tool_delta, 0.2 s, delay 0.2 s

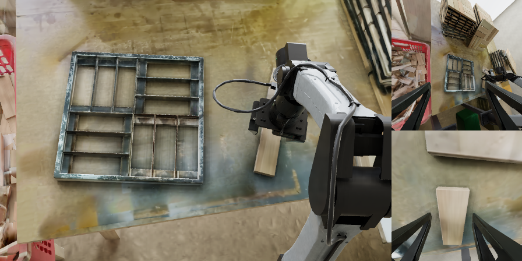R 240 830 349, 0 100 -1, 98 0 -21, 74. L -314 499 271, 32 62 72, 87 -50 4, 98. Camera 852, 8 92 39, 100 -8 0

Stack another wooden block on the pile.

R501501505500499500501 L500500500500500500500
